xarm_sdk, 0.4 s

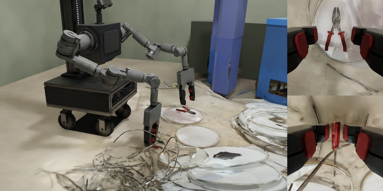R 449 -183 23, -6 0 -100, 14 99 0, 47. L 580 462 120, 13 1 -99, -51 -86 -7, 106. Camera 941 -1677 952, -32 88 -34, 94 34 0
right.set_servo_cartesian([448.6, -183.2, 23.2, -179.8, -3.5, 172.0])
right.set_gripper_position(379)
left.set_servo_cartesian([580.2, 461.7, 120.0, -175.8, -6.1, -31.1])
left.set_gripper_position(850)

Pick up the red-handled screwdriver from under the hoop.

right.set_servo_cartesian([448.9, -181.1, 19.7, -179.7, -3.5, 172.0])
right.set_gripper_position(323)
left.set_servo_cartesian([580.3, 461.8, 120.0, -175.8, -6.1, -31.1])
